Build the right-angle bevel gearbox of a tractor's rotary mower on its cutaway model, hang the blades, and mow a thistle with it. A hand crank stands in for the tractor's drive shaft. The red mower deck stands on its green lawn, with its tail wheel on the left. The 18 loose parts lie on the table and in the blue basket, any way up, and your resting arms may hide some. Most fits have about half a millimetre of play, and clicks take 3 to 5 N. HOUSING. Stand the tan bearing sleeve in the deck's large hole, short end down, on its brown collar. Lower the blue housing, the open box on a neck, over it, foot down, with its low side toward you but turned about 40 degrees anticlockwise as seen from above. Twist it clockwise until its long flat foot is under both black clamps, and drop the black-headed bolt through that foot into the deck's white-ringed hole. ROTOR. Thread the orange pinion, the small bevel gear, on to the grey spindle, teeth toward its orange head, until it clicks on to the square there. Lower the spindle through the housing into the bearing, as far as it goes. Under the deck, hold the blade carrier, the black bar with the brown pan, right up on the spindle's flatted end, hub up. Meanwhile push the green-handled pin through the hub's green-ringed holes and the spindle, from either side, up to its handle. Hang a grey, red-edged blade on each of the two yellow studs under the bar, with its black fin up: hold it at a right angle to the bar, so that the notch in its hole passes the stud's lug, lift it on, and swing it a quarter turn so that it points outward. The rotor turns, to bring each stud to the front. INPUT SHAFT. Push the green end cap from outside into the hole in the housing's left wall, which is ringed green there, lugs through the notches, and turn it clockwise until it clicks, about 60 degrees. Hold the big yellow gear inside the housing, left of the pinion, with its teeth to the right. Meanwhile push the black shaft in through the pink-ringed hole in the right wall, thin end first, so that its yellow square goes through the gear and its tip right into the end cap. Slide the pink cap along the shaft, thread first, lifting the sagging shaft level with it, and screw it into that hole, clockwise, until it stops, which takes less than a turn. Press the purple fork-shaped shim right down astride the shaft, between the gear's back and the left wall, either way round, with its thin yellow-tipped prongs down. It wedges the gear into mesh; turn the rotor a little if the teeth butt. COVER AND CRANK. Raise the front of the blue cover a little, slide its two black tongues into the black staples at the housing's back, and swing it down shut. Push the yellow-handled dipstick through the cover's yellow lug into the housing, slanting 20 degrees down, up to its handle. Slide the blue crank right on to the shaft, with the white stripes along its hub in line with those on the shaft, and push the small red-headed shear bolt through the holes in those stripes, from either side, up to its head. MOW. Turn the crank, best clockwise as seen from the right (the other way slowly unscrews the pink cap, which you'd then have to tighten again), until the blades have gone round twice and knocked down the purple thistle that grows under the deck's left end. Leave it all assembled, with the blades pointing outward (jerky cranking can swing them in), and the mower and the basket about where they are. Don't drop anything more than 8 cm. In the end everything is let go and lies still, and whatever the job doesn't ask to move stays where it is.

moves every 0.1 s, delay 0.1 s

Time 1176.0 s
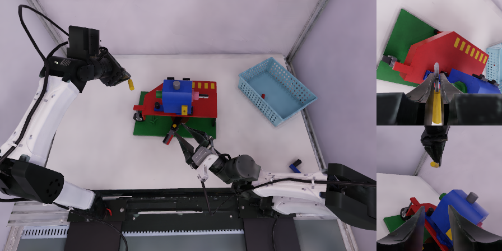C562 R492638318422465552563448559030 L448640367519568571574443535005

R501496501 L520495446493503486496
L521496446491502486496
L521498445490502486496
R499501498 L519501452490502488496
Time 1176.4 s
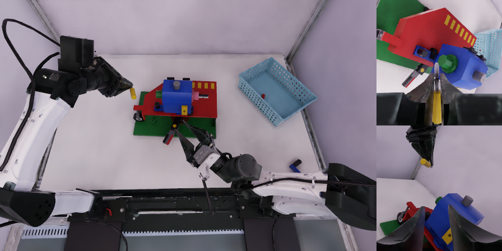C562 R493637319423463552564449557030 L453636355528568568566435538005

R499501498 L522503451488502489496
L525504451486501490496
L521507460488501493496
L525510464486500497496
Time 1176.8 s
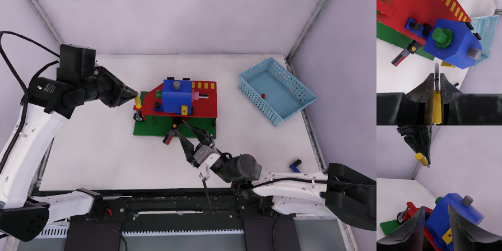C562 R493637319423463552564449557030 L460635344535570562559432543005

L528512471485499500496
L534513476485499504496
L533512484487498506496
L520510491490497507496
